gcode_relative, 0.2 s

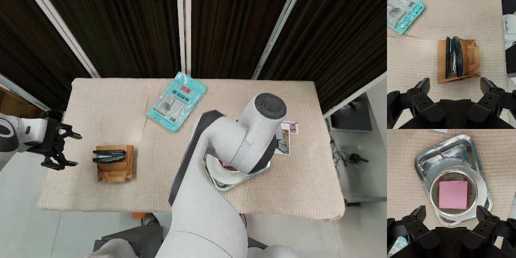R 401 -162 164, 2 1 -100, -99 -12 -2, 85. L 350 393 184, 4 -42 -91, -99 -10 1, 85. Camera 182 -13 877, 37 2 -93, 6 -100 1

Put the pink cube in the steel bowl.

T1 G91 G1 X0.3 Y-0.1 Z2.9 A0.0 B0.0 C0.0 S85.0
T2 G91 G1 X0.0 Y0.0 Z0.0 A0.0 B0.0 C0.0 S84.7
